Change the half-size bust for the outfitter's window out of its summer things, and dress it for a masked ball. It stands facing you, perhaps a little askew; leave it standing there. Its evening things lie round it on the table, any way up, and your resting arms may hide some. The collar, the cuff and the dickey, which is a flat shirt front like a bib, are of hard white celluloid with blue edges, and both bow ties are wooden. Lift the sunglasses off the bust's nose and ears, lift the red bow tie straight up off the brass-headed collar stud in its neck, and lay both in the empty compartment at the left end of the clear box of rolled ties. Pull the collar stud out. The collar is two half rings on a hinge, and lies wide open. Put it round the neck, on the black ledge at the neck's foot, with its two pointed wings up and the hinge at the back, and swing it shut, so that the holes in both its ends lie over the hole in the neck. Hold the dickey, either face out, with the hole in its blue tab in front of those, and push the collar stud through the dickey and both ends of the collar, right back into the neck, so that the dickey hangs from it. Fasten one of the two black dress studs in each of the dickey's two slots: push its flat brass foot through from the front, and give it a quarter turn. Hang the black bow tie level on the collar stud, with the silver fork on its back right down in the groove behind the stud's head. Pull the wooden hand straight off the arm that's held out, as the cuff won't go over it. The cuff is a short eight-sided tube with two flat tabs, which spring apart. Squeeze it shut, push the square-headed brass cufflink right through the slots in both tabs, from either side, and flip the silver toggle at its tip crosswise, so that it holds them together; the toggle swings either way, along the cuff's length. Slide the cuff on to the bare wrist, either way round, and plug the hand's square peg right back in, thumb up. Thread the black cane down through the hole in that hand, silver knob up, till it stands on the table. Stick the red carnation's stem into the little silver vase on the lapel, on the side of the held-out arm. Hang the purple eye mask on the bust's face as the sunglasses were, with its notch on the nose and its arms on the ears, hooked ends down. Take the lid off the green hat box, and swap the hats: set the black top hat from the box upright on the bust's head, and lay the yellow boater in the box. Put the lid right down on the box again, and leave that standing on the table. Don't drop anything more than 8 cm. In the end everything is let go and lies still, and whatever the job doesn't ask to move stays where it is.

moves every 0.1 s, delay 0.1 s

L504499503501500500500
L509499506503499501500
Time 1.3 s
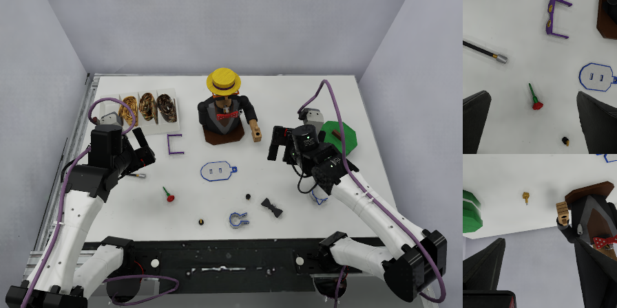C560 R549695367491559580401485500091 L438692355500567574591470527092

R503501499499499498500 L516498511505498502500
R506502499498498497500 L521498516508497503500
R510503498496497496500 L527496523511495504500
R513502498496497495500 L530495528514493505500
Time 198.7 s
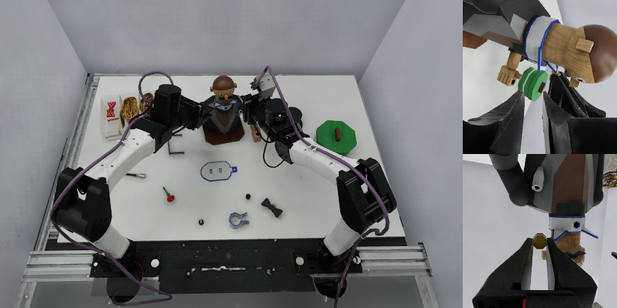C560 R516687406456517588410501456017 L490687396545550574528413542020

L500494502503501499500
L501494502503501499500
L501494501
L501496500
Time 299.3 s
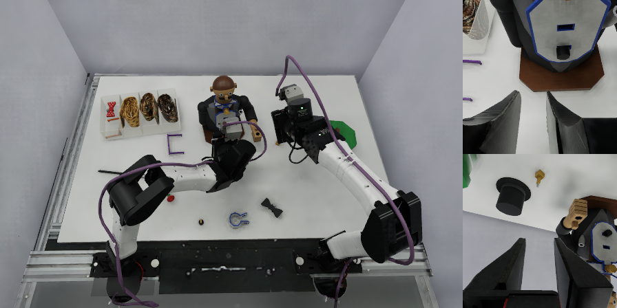C560 R549695386487562578405516472037 L496713388477522595597508522027

R483515475491507500500 L461497507488504506500
R479517472490507499500 L461499508487505507500
R478518470490508499500 L461497512487505507500
R479518470490509499500 L467495515488506506500
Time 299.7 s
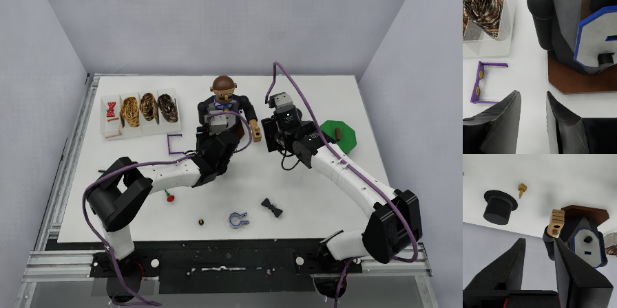C560 R541699378487568572405512471037 L482709389476530592597514521027

R478516470490510499500 L468496517487507506500
R484510478493509499500 L477497514490507505500
R484510479493510499500 L483494517492507503500
R484512477493510499500 L488490522494507502500
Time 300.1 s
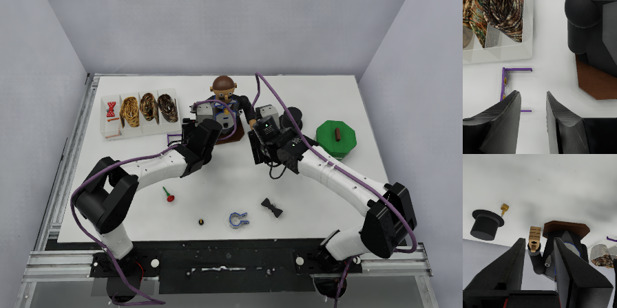C560 R532704369488574566405510472037 L471710392475537589596521518027

R478513473492509499500 L486487529494506501500
R474515469491508498500 L487485530496505501500
R475515469491509498500 L490488527496505501500
R476514470491510498500 L494496522496505502500
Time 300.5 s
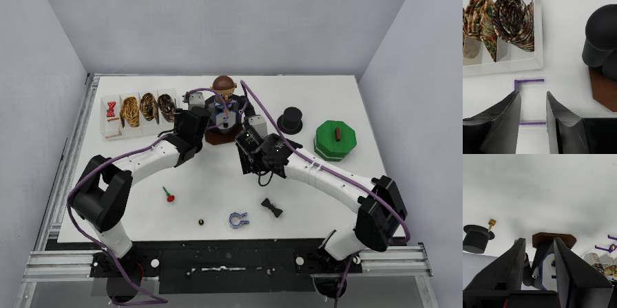C560 R522709360490580560403507475037 L465706399476542588596523515027

R487510479494509498500 L498500516496505501500
R487510479494509498500 L501502513497504501500
R485511478494508498500 L503502510498504500500
R478512474493508498500 L504500510499503500500
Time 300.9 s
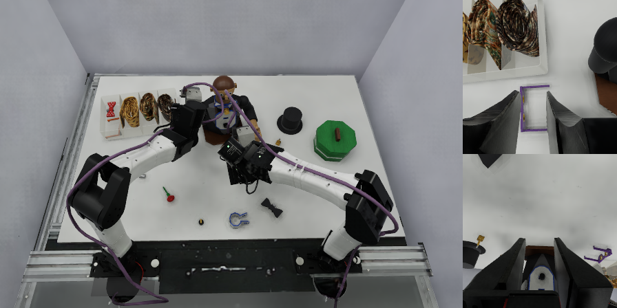C560 R514713352492584553402504478037 L463706401477544587596525513027

R483511478494506497500 L504499510
R484511477493506497500 L504499510
R483511476493507497500 L503499509
R477512472491507498500 L501499505
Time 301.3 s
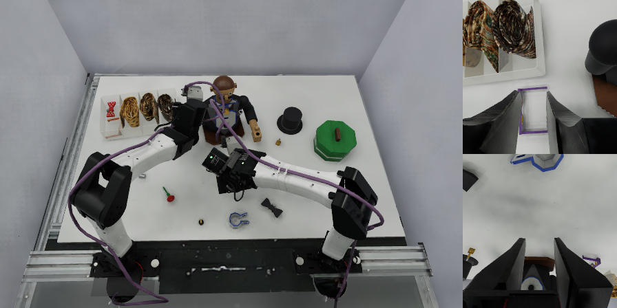C560 R506716345493587548402503481037 L464706403479545587596525511027

R473516466490506498500 L500499502
R474518464489505498500
R475517465489506498500
R483513473491506498500
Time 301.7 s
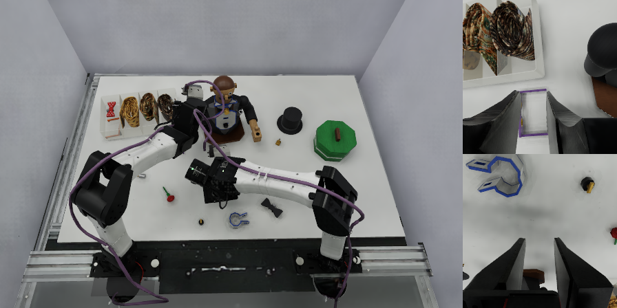C560 R496720337494591542401501483037 L464706403480545587596525510027

R485511475491505497500
R488510478492505497500
R488508479493504497500
R491509479493503497500
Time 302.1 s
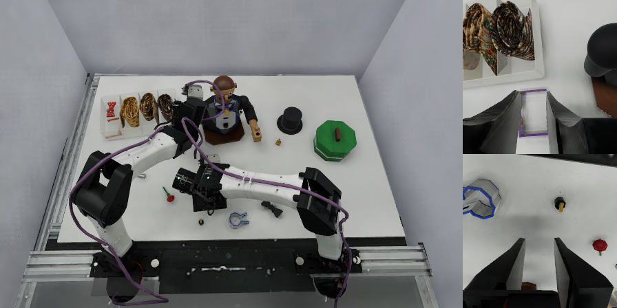C560 R488724330494593535401499486037 L464706403480545587596525510027

R495508482494503496500
R498506486495503496500
R499505489496503496500
R500505489496502496500
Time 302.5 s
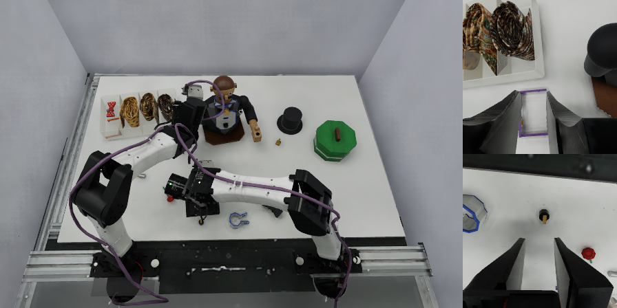C560 R484725326493595532401497488037 L464706403480545587596525510027

R501505489496501496500
R500505489497501496500
R501506489497501496500
R502505491497501495500
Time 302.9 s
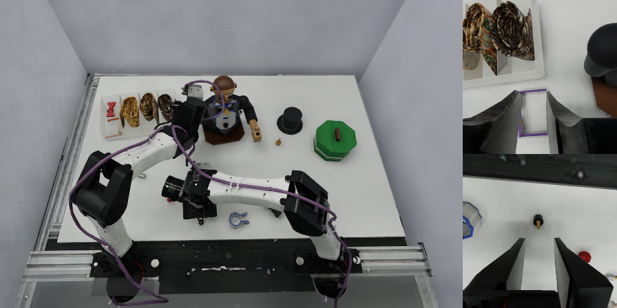C560 R482726324493595530401496489037 L464706403480545587596525510027

R504504493498501495500
R506502496498501495500
R508502496498501496500
R508502496498501496500
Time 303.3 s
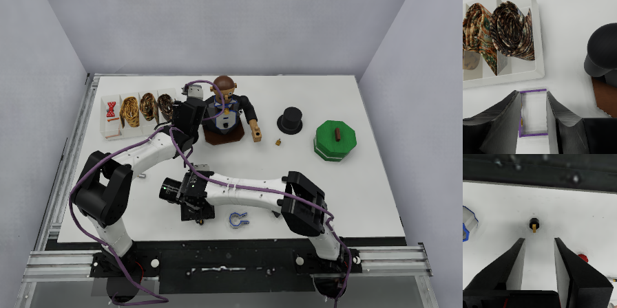C560 R481727323493596529401496489037 L464706403480545587596525510027

R508502496499501496500
R507502497499501496500
R505501498499501497500
R503501499
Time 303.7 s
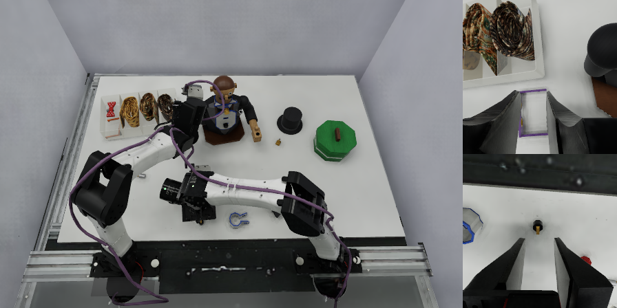C560 R482727323496596528401499489037 L464706403480545587596525510027

hold
hold
hold
hold
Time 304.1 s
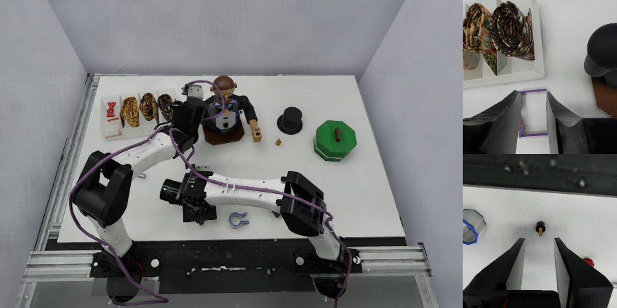C560 R483727322497596527401500490037 L464706403480545587596525510027

R498504501
R497507502501500501500
R497513504
R497519505
R499518504
R501520504
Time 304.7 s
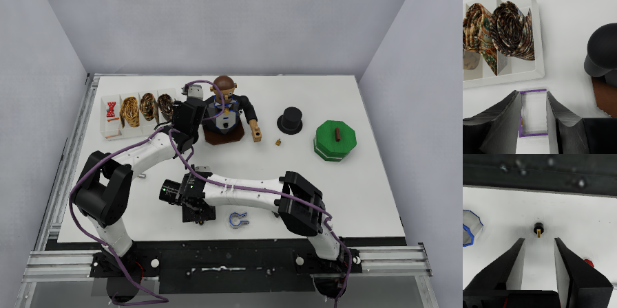C560 R482729323497596527401500490037 L464706403480545587596525510027

R502519504
R501518505
R502518505
R502518504
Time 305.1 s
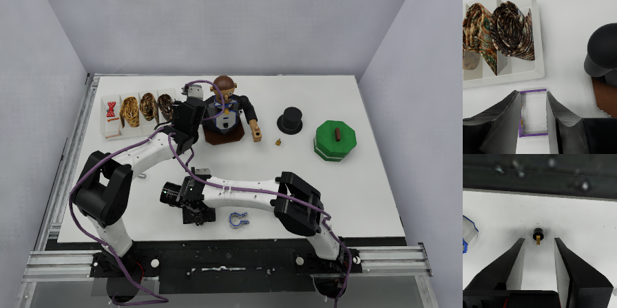C560 R482733323497596527401500490037 L464706403480545587596525510027

R503517504
R503517504
R503514504
R504511504
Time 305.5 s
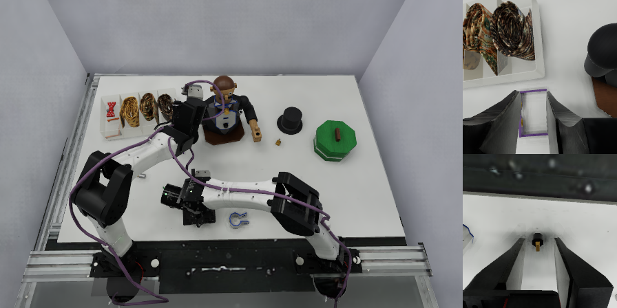C560 R482736323497596527401500490037 L464706403479545587596525510027

R504508504500499499500
R505507504
R505507504
R505507504
R504506503
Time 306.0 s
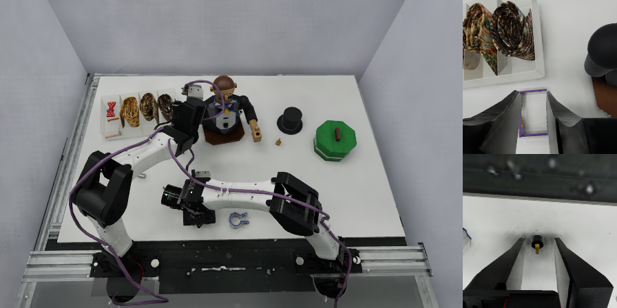C560 R482737323497596527400499490037 L464706403479545587596525510027

R503504503500499499463
R501502502500499499463
R500501500500500500476
R501501500500500500486
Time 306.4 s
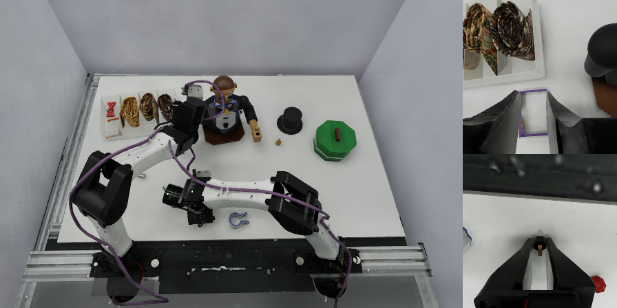C560 R483738324497596527401500490015 L464706403479545587596525510027

R501501500500500500486
R500500500500500500486
R500500500
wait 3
R502496499
R502492499500500499490
R503485499
R503478499
R500469500
R498460501501501501490
R494462502501501503490
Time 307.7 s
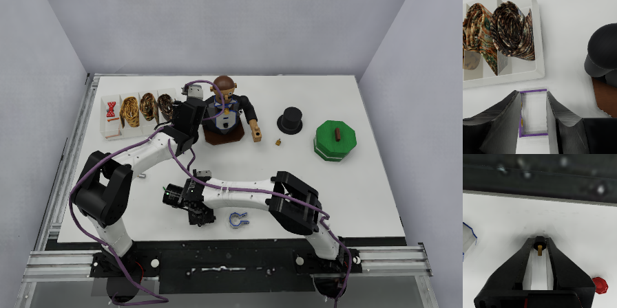C560 R484737323499596527401502489015 L464706403479545587596525510027

R496470501501500503490
R499477500
R499478500
R497478501501500503490
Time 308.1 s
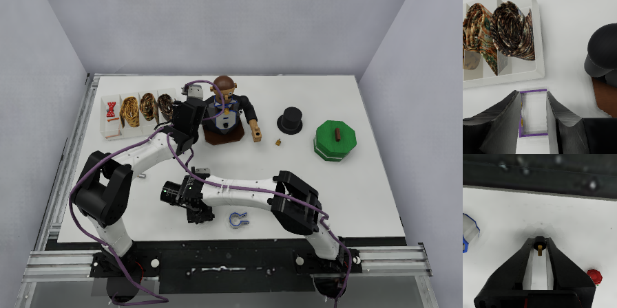C560 R483734324500596527401503489015 L464706403479545587596525510027

R497478501501501503490
R496479501501500504490
R496483501501500504490
R498490500
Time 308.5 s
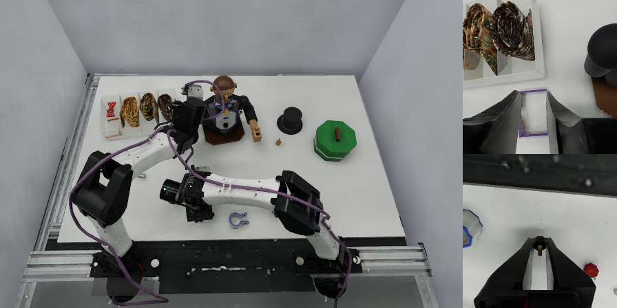C560 R483730324498596527401501489015 L464706403479545587596525510027

R499498500
R500504500
R500505500
R500505500
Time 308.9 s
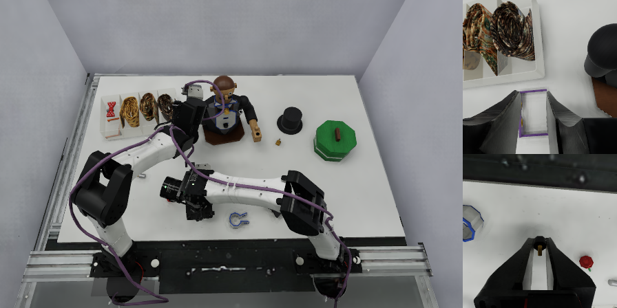C560 R482727324496596528401499489015 L464706403479545587596525510027

R500505500
R500505500
R500505500
R500505500
R500505500
R500504500
R500503501500500501490
R499502503500500503490
R500498507501499508490
R500495510501498511490 L501500501
R501484516502496518490 L502499499501502499500
R497470521503495526490 L503497498502504499500
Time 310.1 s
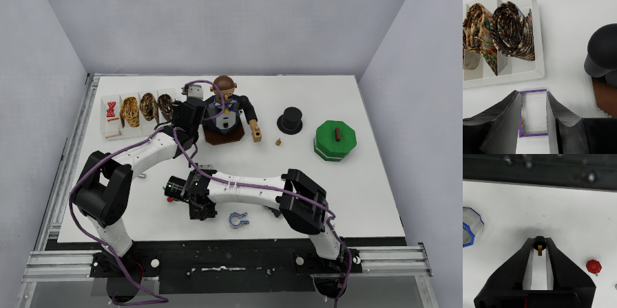C560 R484731326495596526401497490015 L464706403479545587596525510027

R499461527503494532490 L506496495503507498500
R499458530504494535490 L508497491503511498500
R498462527503493535490 L511497484503517497500
R496468522503492534490 L515497480504522496500
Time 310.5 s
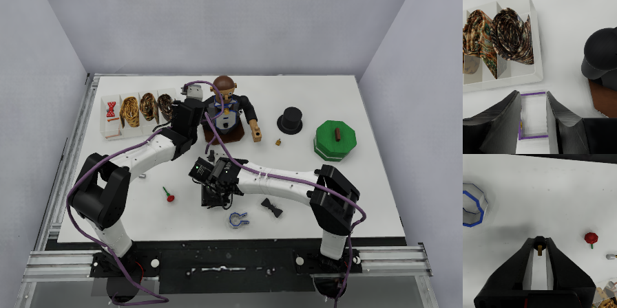C560 R489723334472592527404474490015 L464704403483542589597523507027

R493469519504491533490 L520496475506527495500
R492468518504490533490 L524495472507530494500
R492464519505490534490 L526495471507532494500
R494461520505490535490 L527495472507533494500
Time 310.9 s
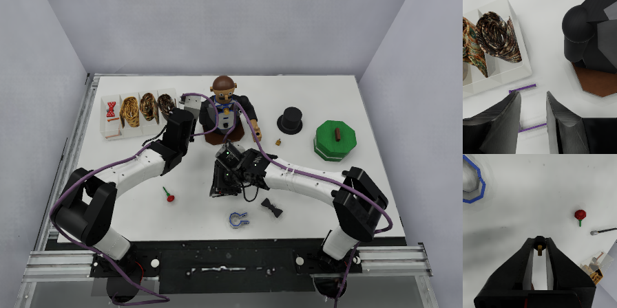C560 R493719341450582526414451489015 L468703395504537593598519488027

R495460519506490535490 L526496474506533494500
R495459518506490534490 L524497475506532494500
R495458517507490534490 L524498474506532494500
R495456516508489535490 L525498472506532494500
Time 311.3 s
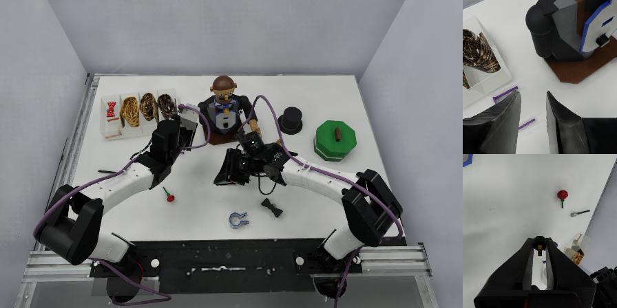C560 R496713349430567525430430488015 L472700389530530591592514465027

R499453518508489536490 L526498469507533494500
R502450519508489537490 L527497468507533494500
R503452517507489537490 L526497467507533494505
R503459512506489535490 L525497467507532494505
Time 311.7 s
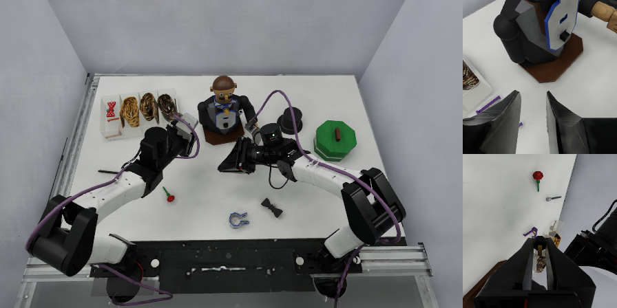C560 R499705358413543525452414484015 L477699383553523582582512444028

R501470504504489529490 L524497466507531495505
R500473499503489524490 L523497466507531495500
R499476495504491517490 L523496463508532495500
R498480492504492511490 L523497460508533494500
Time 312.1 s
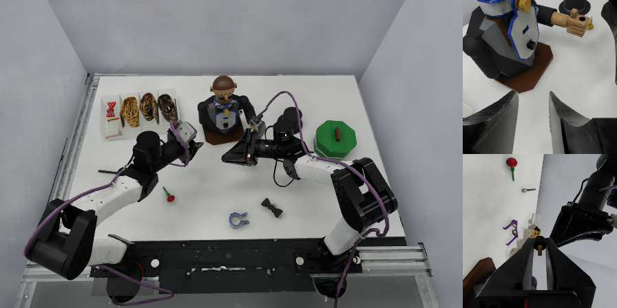C560 R500700363405522521474405483015 L482697376572514568566512426033

R499486490504494507490 L523499458507533494500
R499491491503495505490 L522500459506531495500
R499493492503496504490 L518503464504527496500
R499494493503497503490 L514509469502525497500
